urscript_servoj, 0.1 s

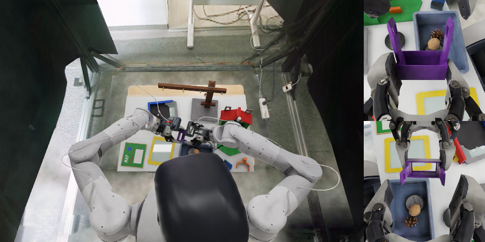R joints -28 -36 11 -116 -20 -14 39, 380 -8 217, 21 76 -61, 97 -26 1, 82. L joints 25 -53 3 -76 55 -55 17, 391 30 168, -22 -84 -50, -97 26 0, 65. Camera 29 17 1239, 39 1 -92, 0 -100 -1
servoj([-0.4946, -0.6224, 0.1932, -2.0200, -0.3561, -0.2449, 0.6757]) # right
rq_move(90) # right
servoj([0.4371, -0.9240, 0.0575, -1.3269, 0.9669, -0.9529, 0.3024]) # left
rq_move(123) # left

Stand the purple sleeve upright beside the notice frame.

servoj([-0.5041, -0.6449, 0.1839, -2.0039, -0.3715, -0.2381, 0.6681]) # right
rq_move(89) # right
rq_move(206) # left
